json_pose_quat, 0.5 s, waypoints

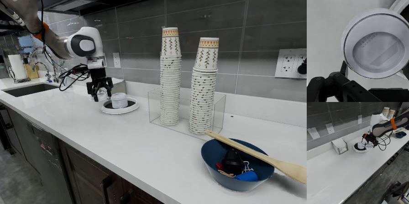R 605 129 103, 0 -3 -100, 100 10 0, 85. Camera 130 -571 358, 75 57 -34, 59 -80 -5
{"arm": {"position": [0.605, 0.129, 0.103], "rotation": [0.011, 0.671, 0.741, -0.011], "gripper": 0.085}}

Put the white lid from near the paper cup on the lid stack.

{"arm": {"position": [0.696, 0.132, 0.111], "rotation": [0.016, 0.765, 0.644, -0.006], "gripper": 0.083}}
